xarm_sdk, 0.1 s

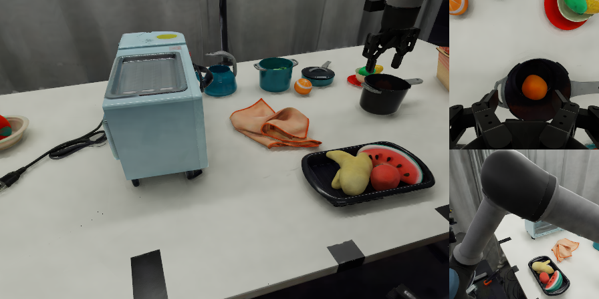R 662 -298 129, 4 -3 -100, -14 -99 2, 72. Camera 146 386 434, 74 -30 -61, -40 -92 -4
arm.set_servo_cartesian([661.8, -297.8, 129.4, 178.7, -2.4, -7.8])
arm.set_gripper_position(717)

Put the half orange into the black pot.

arm.set_servo_cartesian([714.7, -254.5, 123.4, 175.5, -7.9, -3.5])
arm.set_gripper_position(718)
